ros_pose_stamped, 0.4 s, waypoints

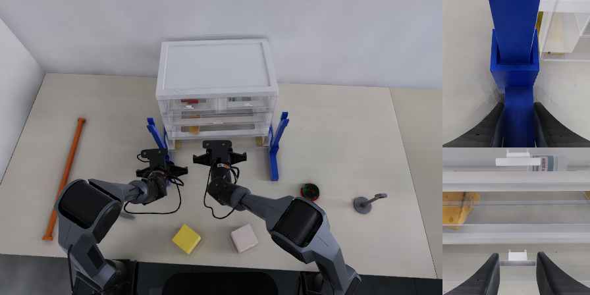R 400 21 92, 84 8 -53, 9 -100 0, 29. L 351 201 20, 64 5 -77, 11 -99 3, 22. Camera 10 -6 937, 41 2 -91, 5 -100 0
right_pose: {position: {x: 0.3998, y: 0.0210, z: 0.0918}, orientation: {x: -0.874, y: -0.042, z: -0.483, w: 0.023}}
right_gripper: {position: 0.0292}
left_pose: {position: {x: 0.3508, y: 0.2011, z: 0.0201}, orientation: {x: -0.939, y: -0.055, z: -0.339, w: 0.006}}
left_gripper: {position: 0.0220}

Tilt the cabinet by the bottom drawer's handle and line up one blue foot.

right_pose: {position: {x: 0.4000, y: 0.0215, z: 0.0775}, orientation: {x: -0.868, y: -0.042, z: -0.494, w: 0.022}}
right_gripper: {position: 0.0000}
left_pose: {position: {x: 0.3517, y: 0.2000, z: 0.0218}, orientation: {x: -0.938, y: -0.035, z: -0.344, w: 0.011}}
left_gripper: {position: 0.0000}
